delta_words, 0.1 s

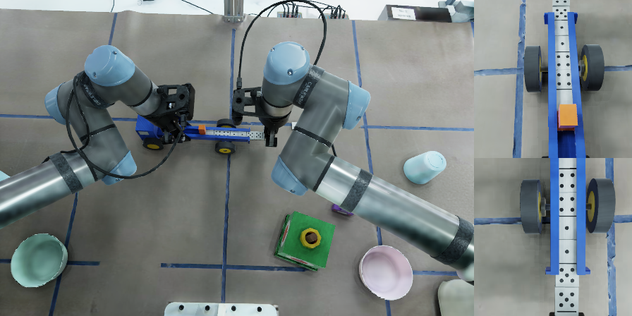R 93 753 344, 0 100 0, 5 0 100, 22. L -129 765 357, 34 94 0, -4 1 -100, 33. Camera 807, 1 94 35, 100 -1 0

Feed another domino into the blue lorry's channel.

R left 6 away 1 tipaway 0 close 21 L right 0 tipaway 0 close 33
